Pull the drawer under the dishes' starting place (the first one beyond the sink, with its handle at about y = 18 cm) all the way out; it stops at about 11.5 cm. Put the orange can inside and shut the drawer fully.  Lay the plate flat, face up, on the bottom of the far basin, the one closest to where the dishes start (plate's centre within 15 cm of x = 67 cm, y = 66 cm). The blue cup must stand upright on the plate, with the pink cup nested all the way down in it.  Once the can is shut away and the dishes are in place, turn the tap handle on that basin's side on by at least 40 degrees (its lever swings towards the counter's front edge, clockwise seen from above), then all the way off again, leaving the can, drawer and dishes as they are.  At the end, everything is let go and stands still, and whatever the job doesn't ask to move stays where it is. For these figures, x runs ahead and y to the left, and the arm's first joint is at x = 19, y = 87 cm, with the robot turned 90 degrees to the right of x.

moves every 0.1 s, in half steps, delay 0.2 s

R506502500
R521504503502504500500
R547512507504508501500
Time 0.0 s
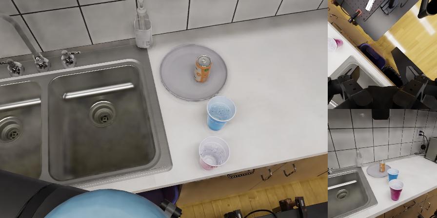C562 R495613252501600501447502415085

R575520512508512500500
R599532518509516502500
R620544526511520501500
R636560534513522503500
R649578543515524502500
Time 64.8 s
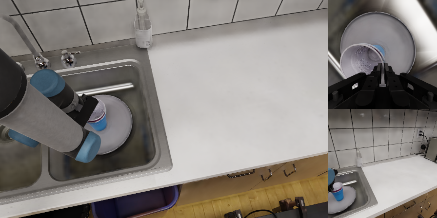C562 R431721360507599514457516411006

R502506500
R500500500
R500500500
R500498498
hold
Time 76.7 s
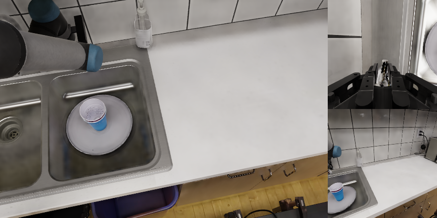C562 R416709425499596529520529406020

R501496496500508502500
R500494494499516504500
R502466485499516504500
R503438481501512504500
R508406457502506501540
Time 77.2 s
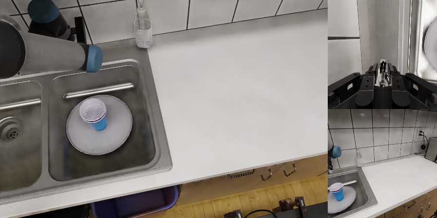C562 R416709424499596529515528405020

R514394439500504502540
R519388421500500500540
R521390420500500500540
R515428447502500500540
R509464477500502500531
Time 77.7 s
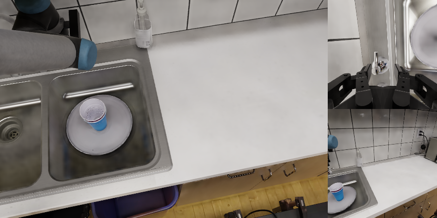C562 R418689412498596529512529405049

R504494499500500500519
R502496500500500500508
hold
hold
hold
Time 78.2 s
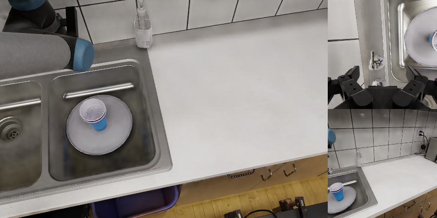C562 R419683408499596529512529405085

hold
hold
hold
hold
hold
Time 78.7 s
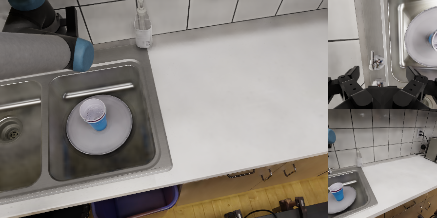C562 R419683408499596529512529405085

hold
hold
hold
hold
hold
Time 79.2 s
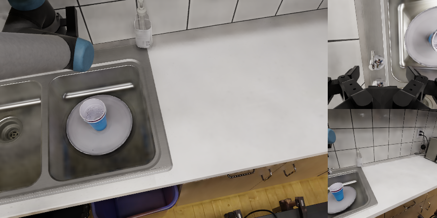C562 R419683408499596529512529405085

hold
hold
hold
hold
hold
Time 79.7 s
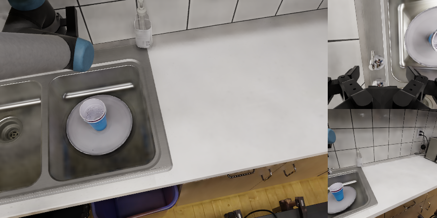C562 R419683408499596529512529405085

done
